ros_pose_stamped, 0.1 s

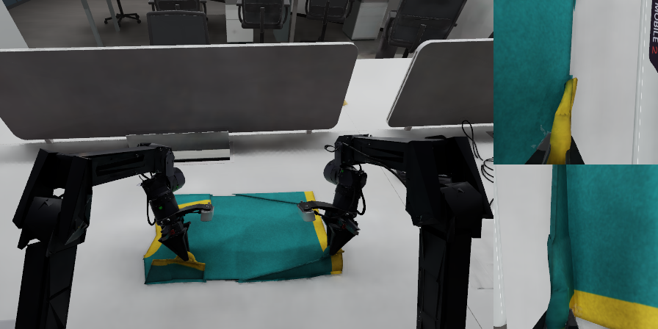R 260 -224 55, -59 28 -76, 79 -2 -62, 12. L 269 121 49, -62 -35 -71, -75 0 66, 12. Camera -35 -5 621, 72 -4 -69, -6 -100 0
right_pose: {position: {x: 0.2602, y: -0.2238, z: 0.0546}, orientation: {x: -0.701, y: -0.623, z: 0.135, w: 0.320}}
right_gripper: {position: 0.0116}
left_pose: {position: {x: 0.2688, y: 0.1206, z: 0.0487}, orientation: {x: 0.696, y: -0.606, z: -0.129, w: 0.361}}
left_gripper: {position: 0.0118}

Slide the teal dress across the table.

right_pose: {position: {x: 0.2691, y: -0.2225, z: 0.0497}, orientation: {x: -0.682, y: -0.643, z: 0.122, w: 0.325}}
right_gripper: {position: 0.0244}
left_pose: {position: {x: 0.2726, y: 0.1183, z: 0.0497}, orientation: {x: 0.685, y: -0.617, z: -0.122, w: 0.369}}
left_gripper: {position: 0.0244}
